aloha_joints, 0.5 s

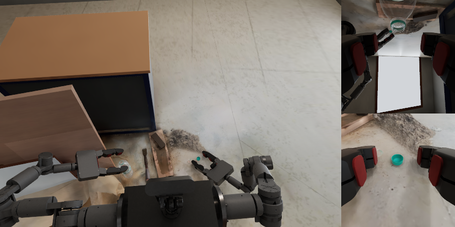R joints -53 73 82 50 -44 -82 6, 453 -259 26, 70 51 -50, 58 -81 0, 106. L joints -100 -7 143 -96 -158 48 -60, 382 299 301, 24 -83 -51, 97 25 5, 106. Camera -98 4 1619, 53 -3 -85, -7 -100 -1
[-1.750, -0.126, 2.495, -1.673, -2.766, 0.834, -1.050, 1.00, -0.918, 1.278, 1.427, 0.865, -0.763, -1.424, 0.096, 1.00]

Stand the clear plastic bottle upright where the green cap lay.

[-1.750, -0.126, 2.495, -1.673, -2.766, 0.834, -1.050, 1.00, -0.918, 1.278, 1.425, 0.865, -0.762, -1.424, 0.097, 0.75]
